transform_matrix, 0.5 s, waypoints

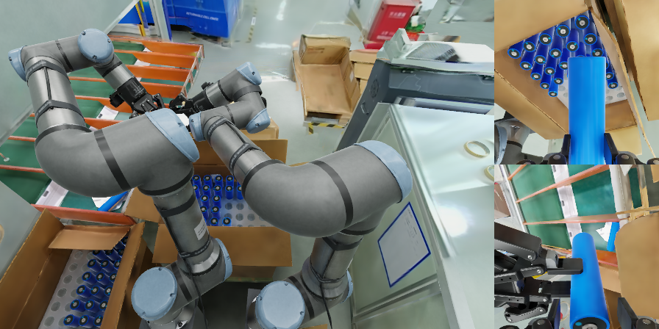R 480 219 471, -17 80 -58, -22 -60 -77, 56. L 491 266 452, -21 -60 -77, 94 -34 0, 33. Camera -124 -67 1063, 62 4 -79, 10 -99 3
right matrix: 0.961 -0.216 -0.171 0.480 0.006 -0.604 0.797 0.219 -0.276 -0.767 -0.579 0.471; gripper: 0.056
left matrix: 0.265 0.940 -0.212 0.491 0.726 -0.340 -0.597 0.266 -0.634 0.004 -0.773 0.452; gripper: 0.033

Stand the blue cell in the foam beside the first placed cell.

right matrix: 0.962 -0.215 -0.169 0.481 0.005 -0.603 0.797 0.220 -0.274 -0.768 -0.579 0.470; gripper: 0.016
left matrix: 0.265 0.941 -0.211 0.491 0.727 -0.339 -0.597 0.266 -0.633 0.005 -0.774 0.452; gripper: 0.000
